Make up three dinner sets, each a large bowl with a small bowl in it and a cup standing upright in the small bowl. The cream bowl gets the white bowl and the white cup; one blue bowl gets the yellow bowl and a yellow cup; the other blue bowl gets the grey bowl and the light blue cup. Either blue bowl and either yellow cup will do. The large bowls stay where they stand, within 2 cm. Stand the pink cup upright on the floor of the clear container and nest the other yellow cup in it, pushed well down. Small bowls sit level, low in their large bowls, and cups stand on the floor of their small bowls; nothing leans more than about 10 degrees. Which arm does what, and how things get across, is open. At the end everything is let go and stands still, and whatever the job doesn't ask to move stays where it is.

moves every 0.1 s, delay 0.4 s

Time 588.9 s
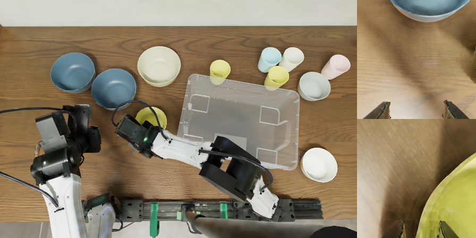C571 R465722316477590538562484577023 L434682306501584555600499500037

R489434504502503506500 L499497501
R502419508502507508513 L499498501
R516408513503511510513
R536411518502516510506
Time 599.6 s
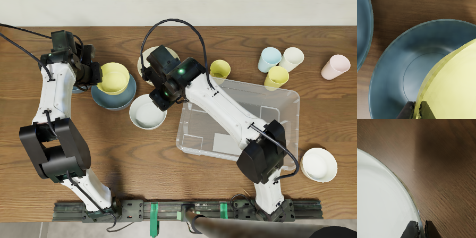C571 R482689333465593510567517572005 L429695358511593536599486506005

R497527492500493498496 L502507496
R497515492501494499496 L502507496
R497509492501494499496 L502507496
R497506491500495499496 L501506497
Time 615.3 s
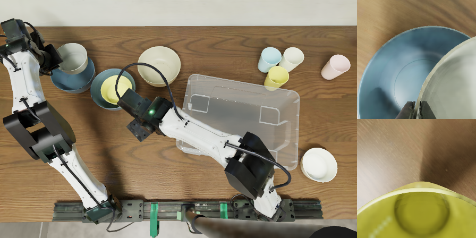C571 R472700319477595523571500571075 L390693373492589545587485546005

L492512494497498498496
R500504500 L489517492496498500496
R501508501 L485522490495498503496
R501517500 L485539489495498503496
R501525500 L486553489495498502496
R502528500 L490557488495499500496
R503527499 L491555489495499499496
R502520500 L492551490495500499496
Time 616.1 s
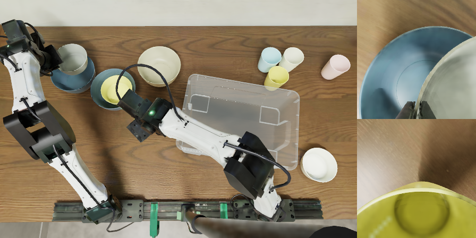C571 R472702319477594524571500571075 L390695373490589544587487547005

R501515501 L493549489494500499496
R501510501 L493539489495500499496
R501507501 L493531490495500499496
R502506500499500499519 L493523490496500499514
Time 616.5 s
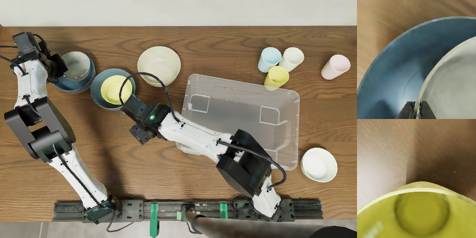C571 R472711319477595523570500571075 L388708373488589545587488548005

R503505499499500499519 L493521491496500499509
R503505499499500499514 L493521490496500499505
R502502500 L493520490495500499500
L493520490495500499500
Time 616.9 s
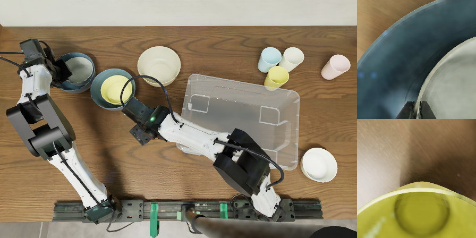C571 R471714319476594524570500571077 L388715372488589544587488548006

L493520490495500499500
L493519490495500499500
R500494501 L493516490495500499500
R500487501 L492512490496500499500
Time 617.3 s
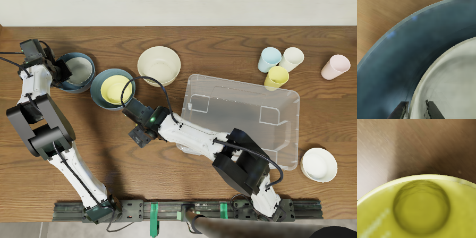C571 R472715319477595523570499571092 L388715372488589544587488548013

R499468502 L492508491496500499500
R495448505 L491503491496500499500
R500425514504504506500 L489493493497500499500
R510413520506508508500 L487481497
R531414528507513509500 L484469501
R547417540509517510500 L484462502
R563433545509520509500 L490454498501503502500
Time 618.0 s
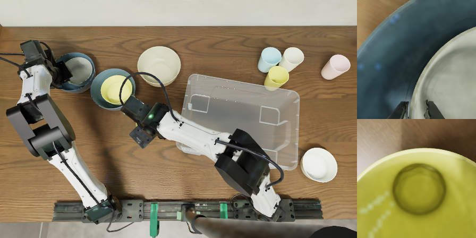C571 R474710317483597519570498571092 L389716370489591541587489549013

R570447544509520508500 L496450493501505502500
R576464539508520506500 L508450482501508502540
R579476537507519504500 L515445477504510504540
R579483535507517503500 L525450469503512504540
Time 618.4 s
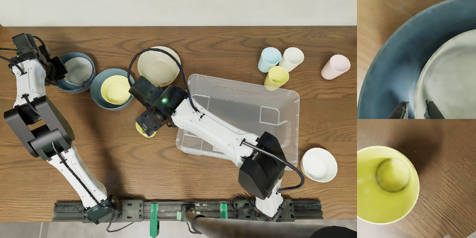C571 R485691324482595524577499564092 L388708370490592538586489549013

R579485533507516503500 L534464461500513502540
R579485530507516503500 L540481459498514500530
R579484529507516503500 L545489460497515499511
R579484527508515502500 L548492462497516499500
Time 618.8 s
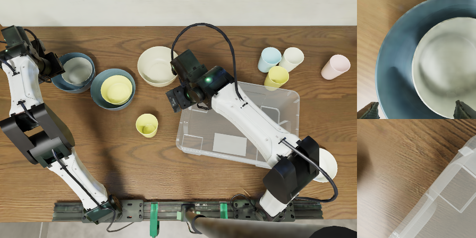C571 R510683339484593534590500544092 L390693364489591539589491545058

R580484526508515502500 L549493463498516500500
R580484523508515501500 L551496464498516500500
R580484522508515501500 L552499465498516500500
R580486520507515501500 L552501468497515500500
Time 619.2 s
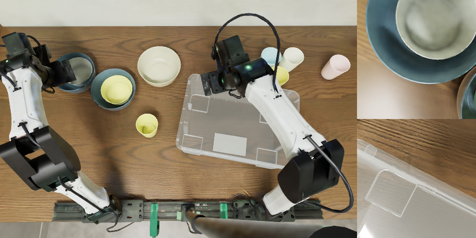C571 R537683350490591541597500524092 L402685351492592539593494535093

R580488520507515500500 L552502469497514500500
R580489522507515500500 L552503471497514501500
R581489524507516499500 L552503471497513501500
R582487523507516499500 L552504474496511501500
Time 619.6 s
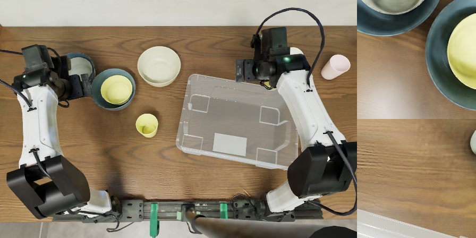C571 R564681359498588548600499505092 L419683339496592539598495521093

R583486522508516499500 L551505475496509502500
R584485520508516498500 L550508478496508502500
R585485518508516498500 L549509478496507502500
R585487517508516498500 L544512481496506502500
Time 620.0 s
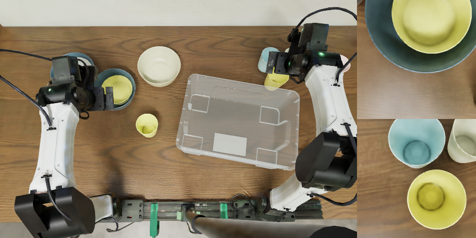C571 R592682365508586550599499485092 L438682331502592538600496503093

R586490516507517497500 L541514482496505502500
R581497514507516497500 L533516486497503503500
R576502511506516497500 L528516490498502503500
R556511507505513498500 L518517493498501502500
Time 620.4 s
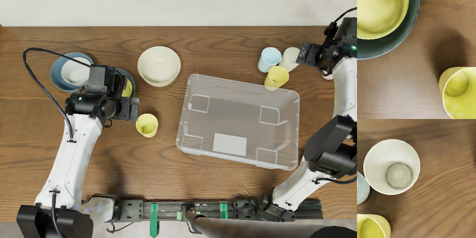C571 R620682371519583552594500467092 L457683325506593536599498488093

R541515505505511498500 L511518494497500502500
R522512502503508499500 L505519496497500502500
R512511498502506500500 L502518497497500502500
R508509495500505500500 L499516497497499503500
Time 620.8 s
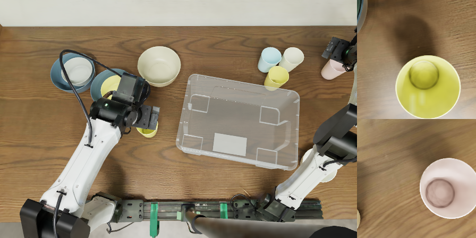C571 R645686375528580553588500453092 L470687320508593535598499480093

R507506494499504501500 L498513497496499503500
R508499495500504500500 L498510498497499502500
R508498496501504500500 L498509499497499502500
R508498496501504500500 L498509499497500502500
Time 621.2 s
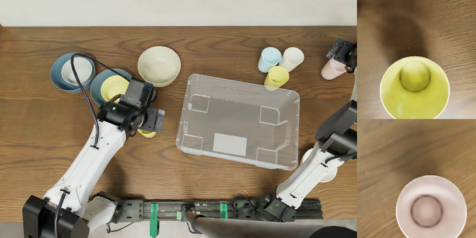C571 R651691378532578554586500449092 L473689320508593535598499479093

R508498496501504500500 L498509499497500502500
R507498495500504500500 L498509499497500502500
R507499495500504500500 L498509499497500502500
R507498496500504500500 L498509499497500502500
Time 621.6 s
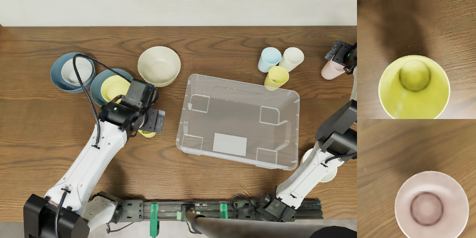C571 R651692377532578554586500449092 L473690319508593535598499479093

R506498496500504500500 L498507499
R506498496500503500500 L498504499
R506498496500503500500 L498502499
R506498496 L499502499
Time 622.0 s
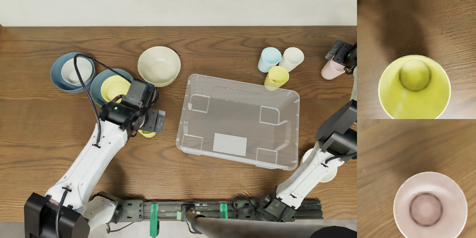C571 R651692377532578554586500449092 L473691319507594534598500479093

R506498496 L499501499
R506498496
R505498497
R504498497
R503498498
R503498498
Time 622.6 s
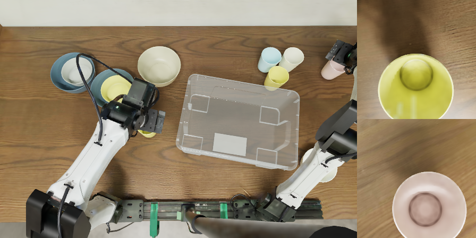C571 R651692377532578553585500448092 L473692319506594533598500480093

R503498498
R503498498
R503498498
R503498498
R503498499
R502498500
R501497501
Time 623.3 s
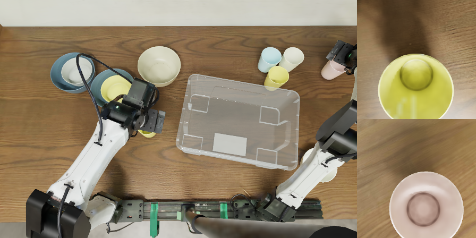C571 R652692377533578553585500447092 L473692319506594533598500480093

R500497501
R500497501
R501506503 L499509499
R502515504 L499518498
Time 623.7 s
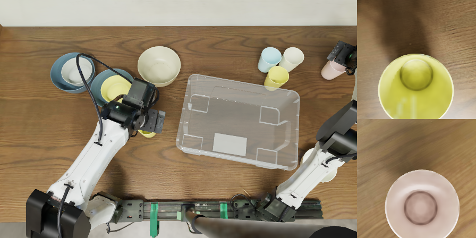C571 R652692376534578552584500446092 L473692319506594533598500480093

R505533508 L500533500
R505552508 L500541501
R504556507497500502500 L500541500
R503551504497500502500 L499535499
R502532504 L500522501
R502518503 L501514501
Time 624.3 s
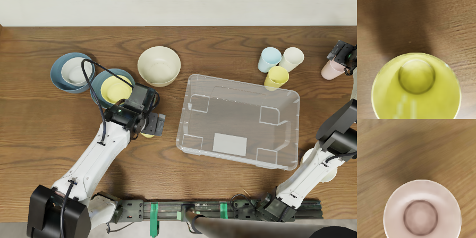C571 R654696379535576555584500446092 L473700319506594533598500480093

R501509501500500500465 L501505503502500499465
R500506500500500500465 L501501504502500499465
R499505500500500500482 L502499504502500499483
R499505500500500500482 L502499503502500499484
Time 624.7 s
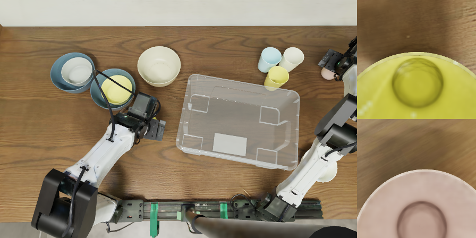C571 R655710380534578553584500446092 L472712318506595531598501479093

R499505500500500500482 L502499503501500499484
R499505500 L501499503501500499484
R500497501 L502492505
R501489503 L503486506
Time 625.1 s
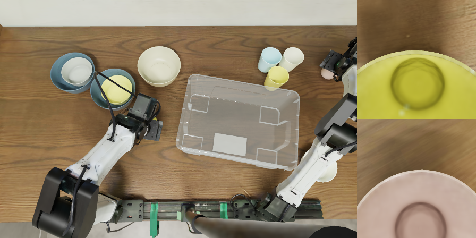C571 R656711381534578553584500446077 L472713318506595531598501479075

R498464502499495500490 L503466509502499499490
R497440503501490499490 L503446515504498498490
R488419499505483498490 L500427529508496497490
R477406495508476497490 L494416537510495496490
